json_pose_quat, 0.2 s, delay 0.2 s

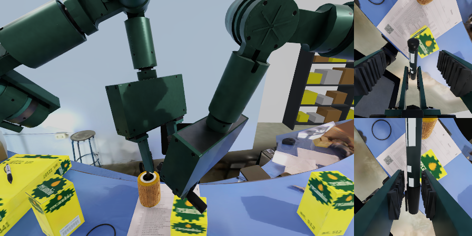R 304 -13 195, 22 26 -94, 76 -65 0, 21. L 346 36 238, -12 -14 -98, 76 -65 0, 67. Base. Camera 43 1 451, 93 1 -38, 1 -100 -1
{"right": {"position": [0.304, -0.013, 0.195], "rotation": [0.073, -0.895, -0.411, -0.156], "gripper": 0.021}, "left": {"position": [0.346, 0.036, 0.238], "rotation": [0.039, 0.906, 0.414, -0.082], "gripper": 0.067}, "base": [0.000, 0.000, 0.000]}

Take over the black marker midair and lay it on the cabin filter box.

{"right": {"rotation": [0.073, -0.895, -0.411, -0.157], "gripper": 0.016}, "left": {"position": [0.345, 0.035, 0.231], "gripper": 0.049}}
